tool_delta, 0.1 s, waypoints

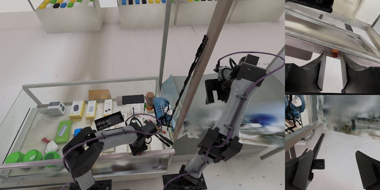R 337 559 419, -5 88 46, 100 1 9, 87. L -36 844 280, -10 98 18, 91 1 42, 30. Camera 861, -1 77 63, 100 2 0

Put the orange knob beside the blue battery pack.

R500500500 L502502502499501501499
